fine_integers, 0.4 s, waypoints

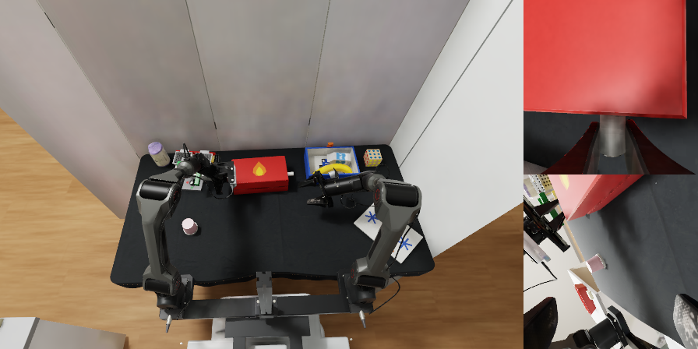R 311 -160 137, 8 89 -45, -36 -39 -84, 80. L 436 146 64, 27 -37 -89, -96 -5 -27, 16. Camera -199 -4 1042, 55 1 -83, -3 -100 -3
31100,-15957,13724,-19938,4273,1538,7962,43591,14584,6447,21096,-21130,7116,1594

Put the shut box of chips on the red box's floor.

31128,-15961,13739,-19924,4283,1531,7976,43409,14485,5838,20984,-21166,7004,0
